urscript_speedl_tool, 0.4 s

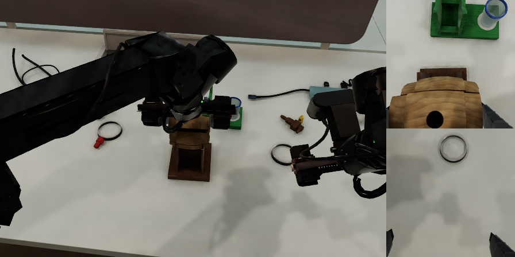R 224 460 345, -8 88 46, 98 0 17, 88. L -8 474 468, 4 87 50, 100 -1 -7, 80. Camera 611, 0 73 69, 100 0 0

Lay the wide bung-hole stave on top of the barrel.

speedl(in_tool([0.000, 0.000, 0.000, 0.00, 0.00, 0.00]), a=5) # right
rq_move(0) # right
speedl(in_tool([-0.007, 0.002, 0.014, 0.02, -0.02, 0.00]), a=5) # left
rq_move(58) # left
